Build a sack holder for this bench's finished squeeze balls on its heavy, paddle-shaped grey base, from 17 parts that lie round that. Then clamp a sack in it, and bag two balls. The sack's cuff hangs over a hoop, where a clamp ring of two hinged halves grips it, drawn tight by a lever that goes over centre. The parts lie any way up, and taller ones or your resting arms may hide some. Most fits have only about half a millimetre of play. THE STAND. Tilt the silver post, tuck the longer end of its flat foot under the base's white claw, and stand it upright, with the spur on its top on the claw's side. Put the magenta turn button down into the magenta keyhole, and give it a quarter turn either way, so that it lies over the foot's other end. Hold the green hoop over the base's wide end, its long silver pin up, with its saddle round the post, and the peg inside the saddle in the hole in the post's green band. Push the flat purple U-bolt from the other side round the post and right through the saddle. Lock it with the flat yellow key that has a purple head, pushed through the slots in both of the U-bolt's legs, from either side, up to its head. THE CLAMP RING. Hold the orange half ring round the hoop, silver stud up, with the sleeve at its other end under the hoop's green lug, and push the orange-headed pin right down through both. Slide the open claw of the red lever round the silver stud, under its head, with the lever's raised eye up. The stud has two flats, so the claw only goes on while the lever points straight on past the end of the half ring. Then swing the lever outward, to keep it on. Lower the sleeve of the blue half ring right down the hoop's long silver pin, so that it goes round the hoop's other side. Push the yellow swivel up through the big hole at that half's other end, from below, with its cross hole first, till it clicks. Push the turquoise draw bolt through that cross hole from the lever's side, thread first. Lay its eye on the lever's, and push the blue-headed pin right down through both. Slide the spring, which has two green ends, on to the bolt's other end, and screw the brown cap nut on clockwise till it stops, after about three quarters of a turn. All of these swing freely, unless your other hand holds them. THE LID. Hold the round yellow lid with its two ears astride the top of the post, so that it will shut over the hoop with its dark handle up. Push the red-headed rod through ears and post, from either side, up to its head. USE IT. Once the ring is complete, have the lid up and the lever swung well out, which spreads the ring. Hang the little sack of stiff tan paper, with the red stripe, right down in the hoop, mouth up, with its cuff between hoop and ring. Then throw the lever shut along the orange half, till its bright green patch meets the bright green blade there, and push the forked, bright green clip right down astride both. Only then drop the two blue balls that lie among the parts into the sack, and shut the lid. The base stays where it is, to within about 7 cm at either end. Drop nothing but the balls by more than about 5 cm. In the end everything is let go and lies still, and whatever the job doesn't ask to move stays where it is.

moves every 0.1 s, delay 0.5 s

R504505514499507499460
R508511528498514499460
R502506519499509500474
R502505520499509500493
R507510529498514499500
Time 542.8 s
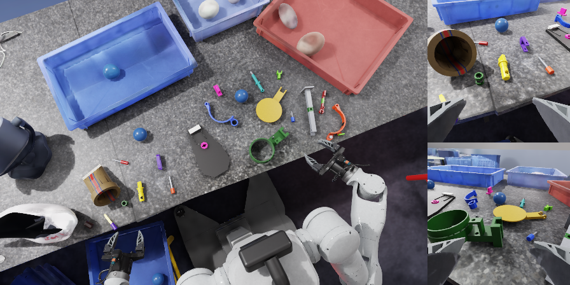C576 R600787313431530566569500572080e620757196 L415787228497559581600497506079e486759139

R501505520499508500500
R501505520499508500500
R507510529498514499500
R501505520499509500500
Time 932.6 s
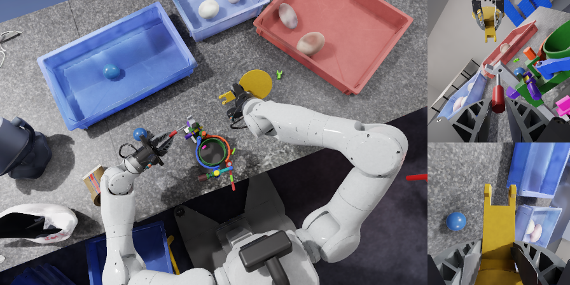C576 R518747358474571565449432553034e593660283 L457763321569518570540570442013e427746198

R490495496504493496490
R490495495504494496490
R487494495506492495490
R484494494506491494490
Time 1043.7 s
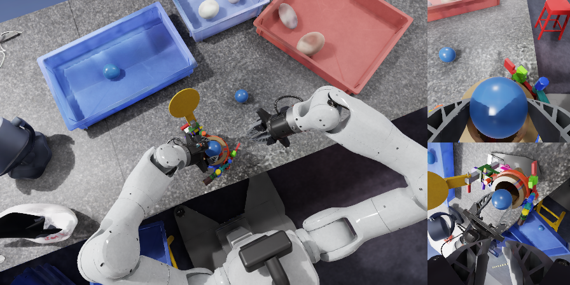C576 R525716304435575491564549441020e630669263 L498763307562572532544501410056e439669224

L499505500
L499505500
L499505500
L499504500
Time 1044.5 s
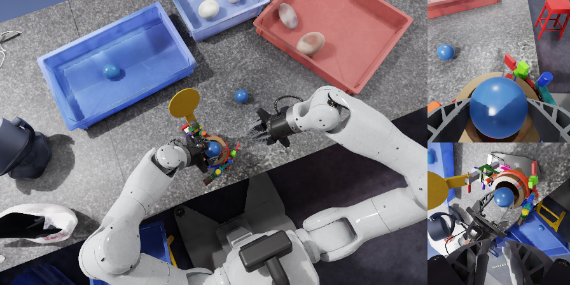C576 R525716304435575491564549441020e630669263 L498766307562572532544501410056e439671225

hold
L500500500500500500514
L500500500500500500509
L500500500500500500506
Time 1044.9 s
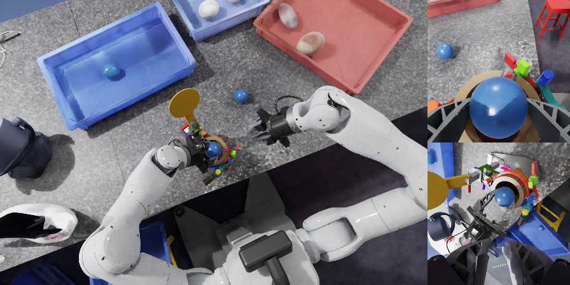C576 R525716304435575491564549441020e630669263 L498767306562572532544501410056e439671225

hold
hold
hold
hold
hold
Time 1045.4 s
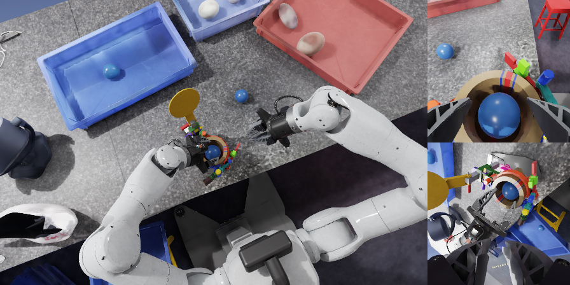C576 R525716304435575491564549441020e630669263 L498767307562572532544501410065e439671225

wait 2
R501512510503499497540
R501524519506497493540
R501529521506497492540
R501529522506497492526
R502530522506496491513
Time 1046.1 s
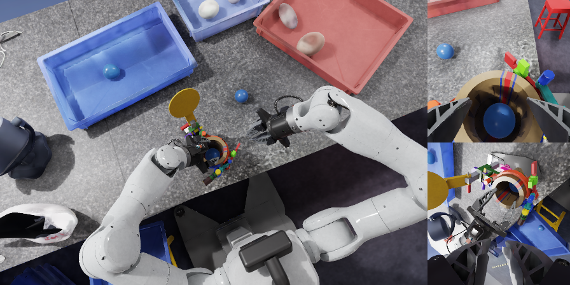C576 R525716304435575491564549441020e629668264 L498767307562572532544501410065e439671225

R501529522507496491500
R501529522507497492500
R501529521506497492500
R502529521506497492500
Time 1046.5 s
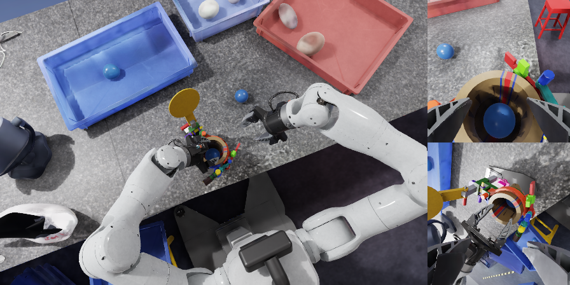C576 R525725311442581495570548447070e625665266 L498767307562572532544501410065e439671225

R501529521507496492500
R501530521506496492500e474495513
R501530521506497492500e473496513
R503531522507497491500
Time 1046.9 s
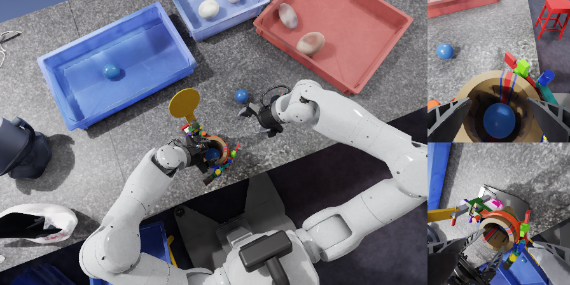C576 R526737320452588502578544456078e617662272 L498767307562572532544501410065e439671225

R503531522507497491500
R502530521506497491500
R502529521506497492500
R501530522507497492500
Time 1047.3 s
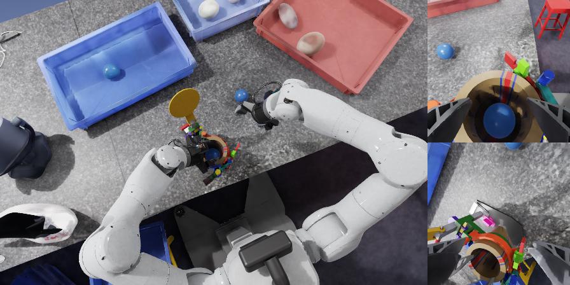C576 R526750331463592510586539466078e607661278 L498767307562572532544501410065e439671225

R502530521507497492500
R502531520506496491500
R503531521506497491500
R502530521507497492500
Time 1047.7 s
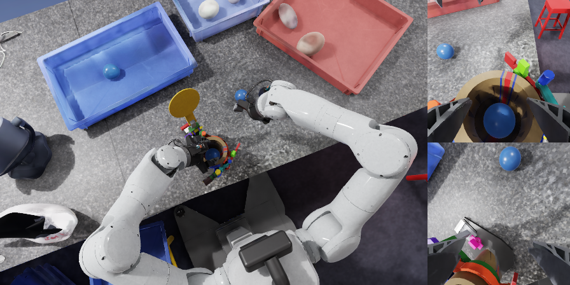C576 R527761340473595518591531474078e597662283 L498767307562572532544501410065e439671225

R502530522507497492500e464510509
R502531522506497492500e460511507
R504530522507496491500
R504530522507496491500
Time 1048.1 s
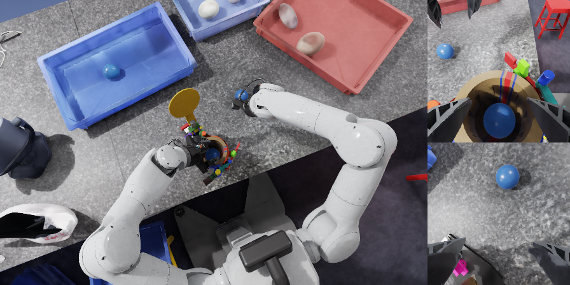C576 R528773349483595527596522481078e586666288 L498767307562572532544501410065e439671225

R503531521507497491500
R502529519506497492500e464521504
R501520511503498495500e470512499
R503514510503498496500
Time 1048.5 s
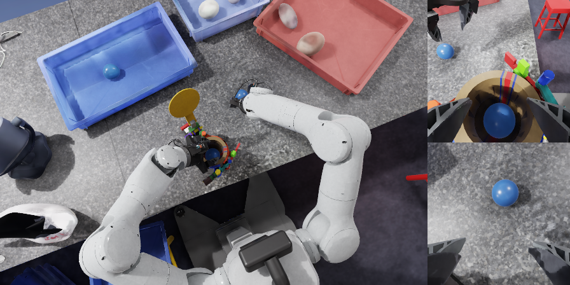C576 R528784359492593537598513488078e573671292 L498767307562572532544501410065e439671225

R502514511503499497500
R502515509502499497500
R501513507501499497500e482512499
R501510506e482509497
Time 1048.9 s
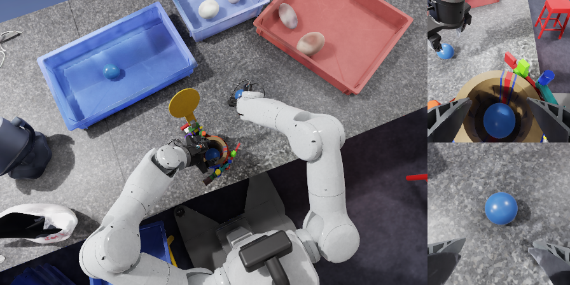C576 R529794366499590544600504493078e563678294 L498767307562572532544501410065e439671225

R501508506502499498500
R501506505
R500506503501499499500
R500505503
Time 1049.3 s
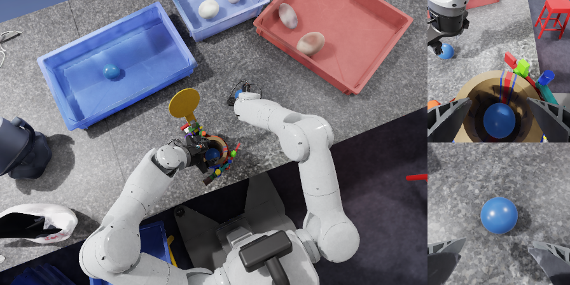C576 R529799370502588547600502494078e558683295 L498767307562572532544501410065e439671225

R500505503e490506498
R500505504501500499500e489506497
R501504503
R500503501
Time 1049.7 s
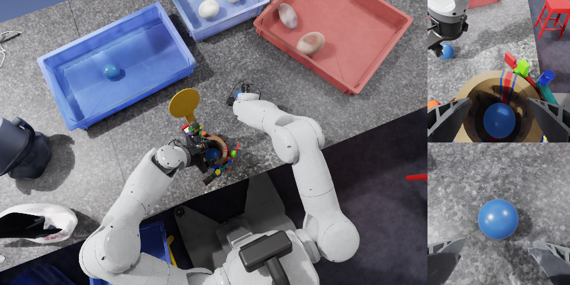C576 R530801372503587548600500495078e553686294 L498767307562572532544501410065e439671225

R500501500
hold
hold
hold
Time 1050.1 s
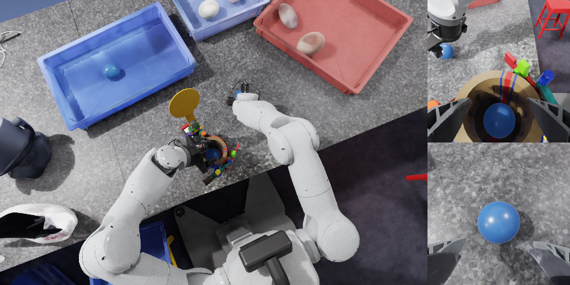C576 R530803373503587549600499495078e551687294 L498767307562572532544501410065e439671225

L496496498
L492492496
L490489496501499500500
L490489495
L490490494
L490490495
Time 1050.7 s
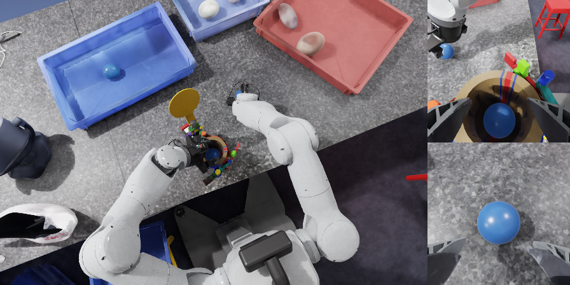C576 R530803373503587549600499495078e551688294 L498766306562572531544501410065e438671224

L490490495501500499500
L489493494502499496500
L488497493503499493500
L488499491504498493500
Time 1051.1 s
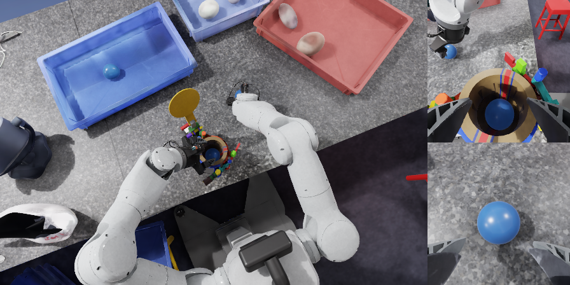C576 R530803373503587549600499495078e551688294 L494762304562571532545502411065e437669220

L488500491504498493500
L489500490504498492500
L488500491504498491500
L489502490504498491500
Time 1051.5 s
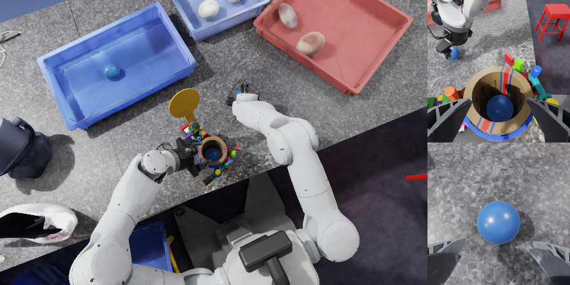C576 R530803373503587549600499495078e551688294 L489759302565567535545502411065e434670215

L491503493503498493500
L491502493503498493500
L490501492504499493500
L489502491504498492500
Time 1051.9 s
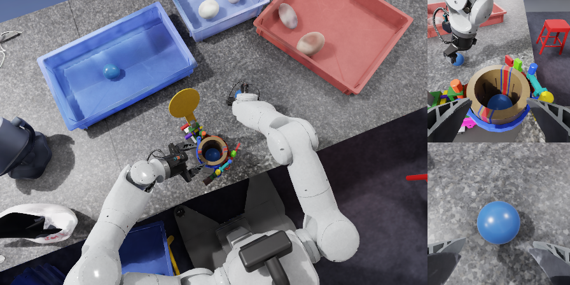C576 R530803373503587549600499495078e551688294 L485758299571558540548503412065e429674209

L490502493504498493500
L490503493503498494500
L491502494503498494500
L492502495502499495500
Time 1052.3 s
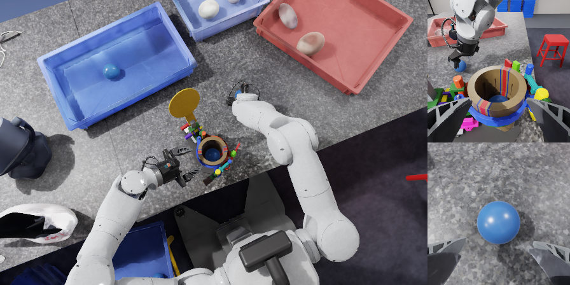C576 R530803373503587549600499495078e551688294 L481759296576547545550502413065e424681203

L493501495502499496500
L493500496502499496500
L494501496502499496500
L495501497502499497500
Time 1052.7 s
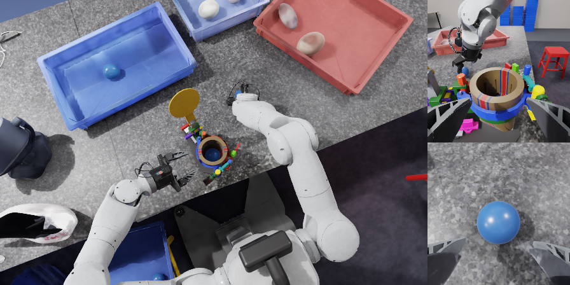C576 R530803373503587549600499495078e551688294 L478759293579538549552502415065e422685199

L496501497501499497500
L496501497501499497500
L495501497502499497500
L495501498502499497500
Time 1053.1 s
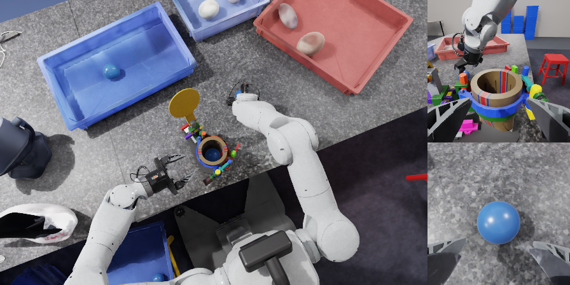C576 R530803373503587549600499495078e551688294 L475759291580532551553502415065e420688196

L496501498501499497500
L496500498501499497500
L496499498501499497500
L496500498502499497500
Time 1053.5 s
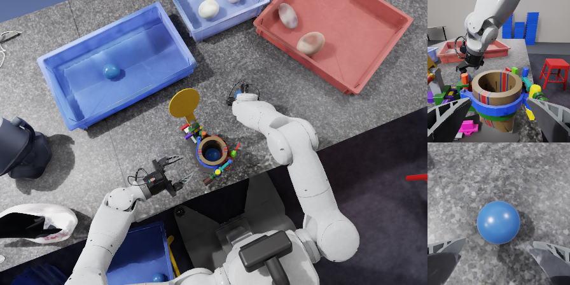C576 R530803373503587549600499495078e551688294 L473759290581526553554502416065e419691195

L496500498502499498500
L496500497501499498500
L496500497501500497500
L496501498501499497500
